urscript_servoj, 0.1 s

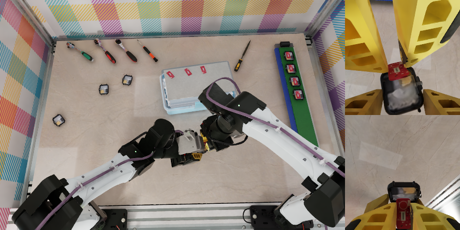R joints 40 97 83 -70 -16 107, 224 -63 145, -12 27 -96, -92 -38 0, 13. L joints -45 86 40 9 31 21, 212 -32 118, 11 -85 -52, -99 -13 1, 38. Camera 28 38 902, 36 1 -93, -2 -100 -2
servoj([0.7047, 1.6942, 1.4444, -1.2288, -0.2845, 1.8731]) # right
rq_move(220) # right
servoj([-0.7911, 1.5059, 0.7066, 0.1579, 0.5383, 0.3604]) # left
rq_move(150) # left

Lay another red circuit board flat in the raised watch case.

servoj([0.7186, 1.7201, 1.4240, -1.1947, -0.2945, 1.8875]) # right
rq_move(255) # right
rq_move(255) # left
